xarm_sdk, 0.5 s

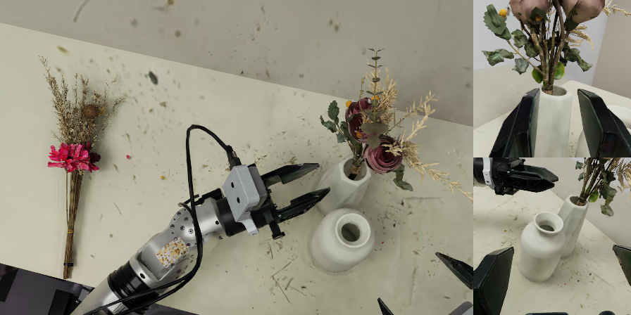R 249 -183 185, 65 68 -35, 76 -61 21, 82. L 351 -51 161, 56 -81 18, -83 -55 11, 29. Camera 137 -1 844, 30 8 -95, 24 -97 0
right.set_servo_cartesian([249.4, -183.3, 185.4, 148.4, -65.8, 80.3])
right.set_gripper_position(850)
left.set_servo_cartesian([350.6, -51.2, 160.9, 32.3, -77.9, 92.0])
left.set_gripper_position(303)

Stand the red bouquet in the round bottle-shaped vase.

right.set_servo_cartesian([249.4, -183.4, 185.3, 148.4, -65.8, 80.3])
left.set_servo_cartesian([349.4, -45.0, 160.8, 35.1, -77.6, 89.7])
left.set_gripper_position(315)
